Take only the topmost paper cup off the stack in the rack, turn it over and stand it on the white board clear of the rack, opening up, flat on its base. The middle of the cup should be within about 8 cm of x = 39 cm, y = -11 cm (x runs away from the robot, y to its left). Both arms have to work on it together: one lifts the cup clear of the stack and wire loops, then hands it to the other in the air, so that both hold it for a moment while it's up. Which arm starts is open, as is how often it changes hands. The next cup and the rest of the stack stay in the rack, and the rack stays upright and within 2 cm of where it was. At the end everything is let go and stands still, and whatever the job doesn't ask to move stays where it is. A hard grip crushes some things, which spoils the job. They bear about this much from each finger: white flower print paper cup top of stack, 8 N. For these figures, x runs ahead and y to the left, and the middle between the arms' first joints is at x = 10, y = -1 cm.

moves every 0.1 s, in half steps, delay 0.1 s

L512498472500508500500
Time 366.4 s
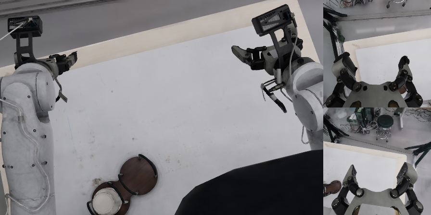C579 R547717331463556574590500544121e601709219 L428739331486583554599506516120e441698214

L522496444500514500500
L514502456500510500500
L514502456501512498490
L523496442502516499490
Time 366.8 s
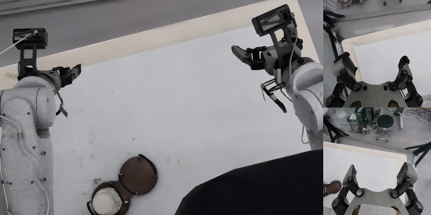C579 R547717331463556574590500544121e601709219 L432739323491583555600506508119e440699207

L525498428500518500494
L518500451500512500500
L516500452500512500493
L523498440502518499493
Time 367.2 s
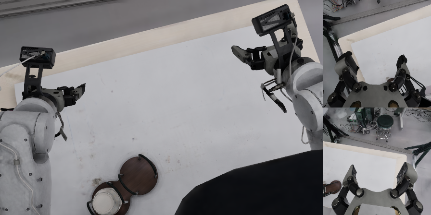C579 R547717331463556574590500544121e601709219 L436738312497583556600505497110e437700196

L524500430500518500495e475488428
L516502452500512500500e478488452
L518500453500514500492
L525500441501518498492
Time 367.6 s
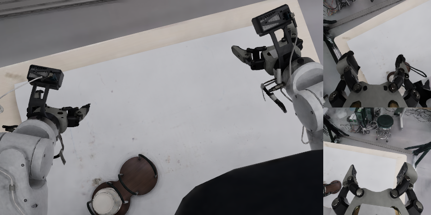C579 R547717331463556574590500544121e601709219 L441738301504582557599505486103e434699184

L526500430502520501495
L516502451500514500500
L518502451501516498492
L523500442502520499492
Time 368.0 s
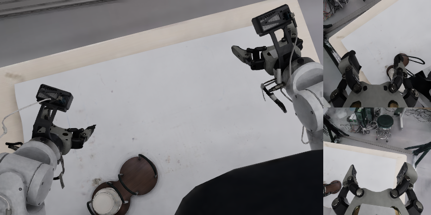C579 R547717331463556574590500544121e601709219 L446738290512582556596504473096e432696174

L527504429500522500494
L518502451500514500500
L516502451500516500491
L523502440501522498491
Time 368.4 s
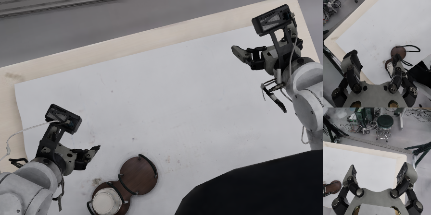C579 R547717331463556574590500544121e601709219 L451738279520581555592505461088e430691164

L527506429501524498495
L515504454500514500500
L514506452498516501491
L523504442500526500491
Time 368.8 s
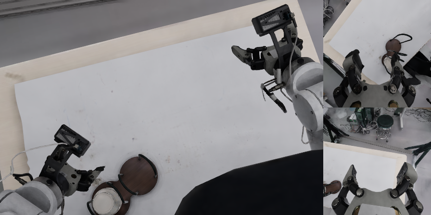C579 R547717331463556574590500544121e601709219 L455738268528581552585504448080e428684155

L522506436500526500494
L522508438501524498500
L521508441501524498500
L517508449500522500500e472456482
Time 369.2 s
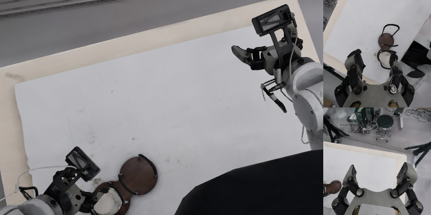C579 R547717331463556574590500544121e601709219 L461739256538580547574504433073e426677149

L511504468500514500500e466460495
L508506471500512500500
L510506472500514500500
L509506476500512500500e472468504
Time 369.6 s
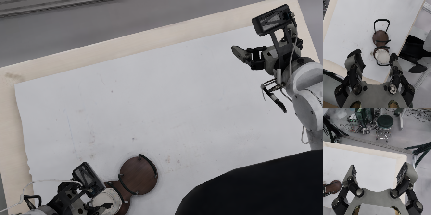C579 R547717331463556574590500544121e601709219 L464740249543579543566504425073e421671147

L507504481500510500500e464466510
L506506479498510501500
L505506483500508500500
L506504485500506500500
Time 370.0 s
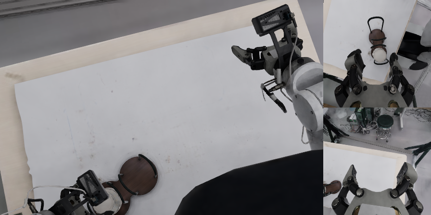C579 R547717331463556574590500544121e601709219 L465741246546579540560505420073e416666148

L504504487498506499500e471472513
L503502488500506500500e466468517
L501504488
L502504492
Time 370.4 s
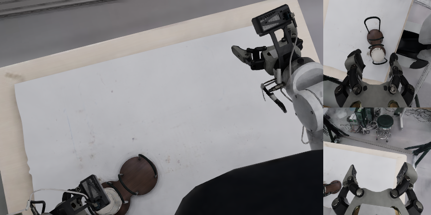C579 R547717331463556574590500544121e601709219 L466741243548579538557505418073e413662149

hold
hold
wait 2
L500506500
L502510501
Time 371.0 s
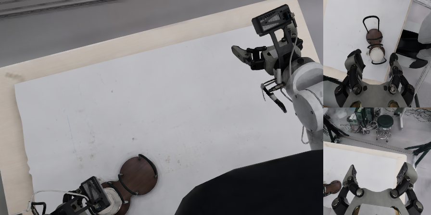C579 R547717331463556574590500544121e601709219 L466742243548579538557505418073e413661149

L501514502
L501514502e490498514
L499510502e486494513
L500510500500502500495
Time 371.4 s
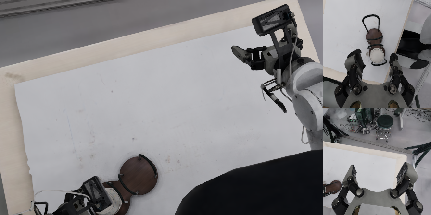C579 R547717331463556574590500544121e601709219 L467744243548579538557505418073e412662151

L502512501500500500495
L502514501500500500495
L501514502
L501514502
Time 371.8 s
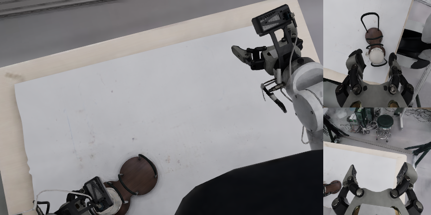C579 R547717331463556574590500544121e601709219 L467747243548579538557505418067e412663152

L502512501
L502512501e496502507
L501512502e495504509
L499514502
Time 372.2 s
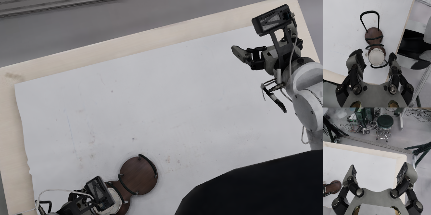C579 R547717331463556574590500544121e601709219 L467749243548579538557505418067e412664153

L501514502
L502512501
L502512501498498499495
L502512501498500499495
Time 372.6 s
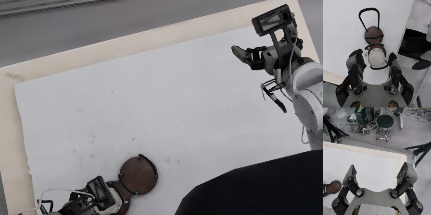C579 R547717331463556574590500544121e601709219 L467752243548579538557505418066e412666153

L503512503
L501510502
L502506501501498498495
L500502500501498498495
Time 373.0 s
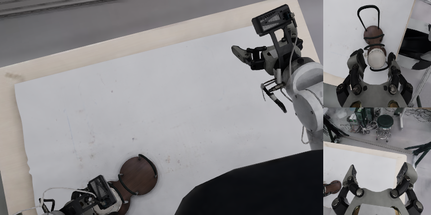C579 R547717331463556574590500544121e601709219 L468754244548579537557504418062e413667154

L500502500500500500495
L500502500500500500495
L500500500500500500495
hold
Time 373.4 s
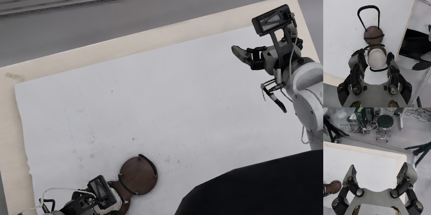C579 R547717331463556574590500544121e601709219 L468754244548579538557504418056e413667154

hold
hold
L500500500500500500508
hold
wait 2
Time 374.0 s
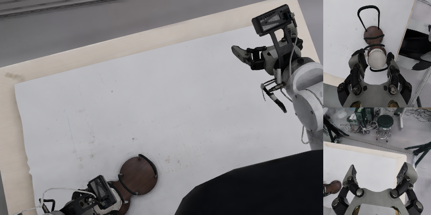C579 R547717331463556574590500544121e601709219 L468754244548579538557504418056e413667154

L500492500
L500482500
L501468502
L503460503
R493504494496500505500 L503456503
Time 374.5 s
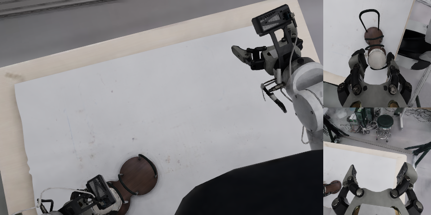C579 R547717331463556574590500544121e601709219 L468750244548579537557504418056e412665153

R487508488493498510500 L503456503
R483512481490498514500 L503462503
R481514478489498518500 L502466501
R479514478488498520495 L500472500
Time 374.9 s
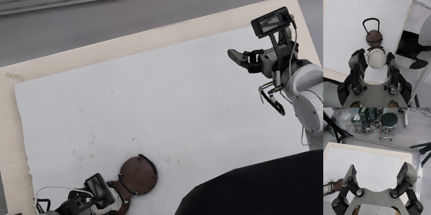C579 R544718328457557571588510546121e599709217 L468742244548579538557504418056e410661153

R481514480489498518495 L500476500
R481514480489498518495 L502478501
R481514480488498520500 L502478501
R481516480486498519500 L502472501
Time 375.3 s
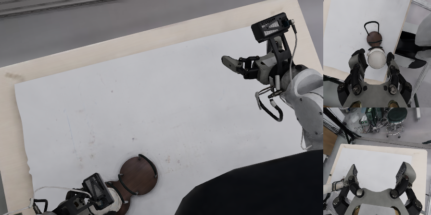C579 R539719323448556565585526546115e596709214 L468737244548579538557504418056e409658152

R481514480487498517500 L502466501
R481514480489498518500 L501470502495494496500
R480514482489498518500 L503476503488488492500
R482514482486498519495 L505480512483484487500
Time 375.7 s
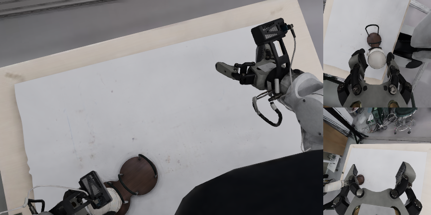C579 R534721319440553559580540545115e594710212 L468731244549579536560500420056e408655152

R480512482486498519495 L505480518480480484500
R482512482489498518495 L504486524480478484500
R480512482489498518500 L505488526480478484500
R482512484487498517500 L506490531480478482500
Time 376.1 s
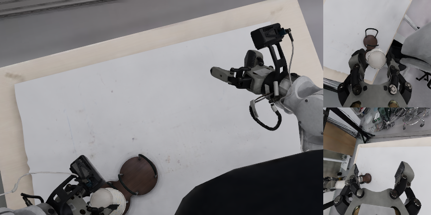C579 R529722315432549554572555542109e591710210 L470728248554578532570480432056e406656157

R482510484486498519500 L507490535483478481500
R481510486488498520495 L510492538483478481500
R482510484489498518495 L511492541483478479500
R482510484487498517495 L513494543486478477500
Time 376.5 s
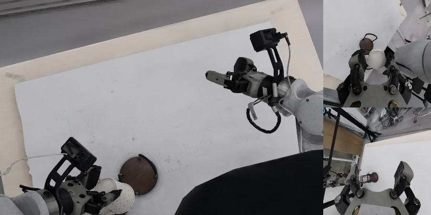C579 R525722312424544548563567538105e588710208 L471726254560574531576460448056e404660162

R481510486486496519500 L512496545486476477500
R483510487488496520500 L514496546486476475500
R484508489489498518500 L515494548487478473500
R482506489489498518500 L515496550487476473500
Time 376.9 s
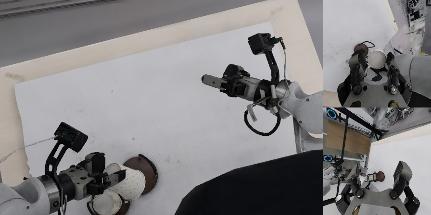C579 R521723309417537542552578534102e586710207 L474726263567566534574442467056e407669165

R480506488489498518500 L515498550489476474500
R482506491486498519495e502500501 L515498548491478474500
R482506491486498519495e503500503 L517498551491476473500
R482508491489498518495 L516498552494476471500
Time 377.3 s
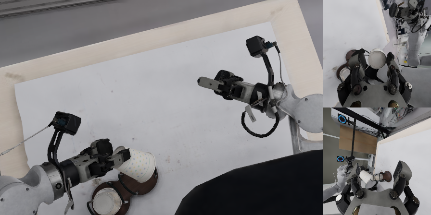C579 R517723306412529538540587527099e584710207 L476725273573556541565426484056e413678168

R480504490489496518500 L517500551494476471500
R481502493489496518500 L516502552494476471500
R483502495489498518500 L517502551496478472500
R481502493488498520500 L515502550496478472500
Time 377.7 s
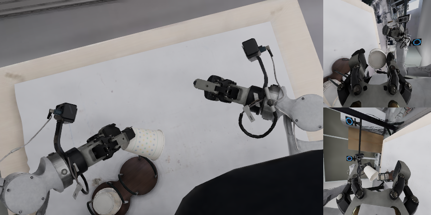C579 R514723304408520534528594520096e583710208 L479726283575542551550413498056e421687171

R481502493488498520500e503500505 L515500548498476470500
R483502495489498518500e507502506 L516500546500476471500e559540506
R483504493489496516500 L515502542500478471500
R488502497493498510500 L507502527499486481500
